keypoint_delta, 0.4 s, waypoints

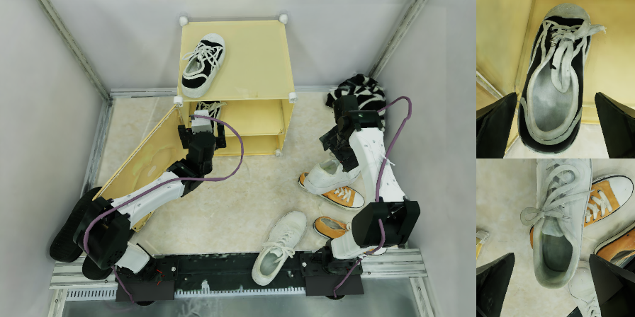R 320 794 425, 32 93 20, 51 1 -86, 85. L -115 776 519, -8 20 98, 100 -2 8, 85. Camera 996, 0 88 47, 100 0 0

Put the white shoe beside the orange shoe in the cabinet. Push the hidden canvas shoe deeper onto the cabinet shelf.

R499533517501513478509489473 L489520431514516492505508503
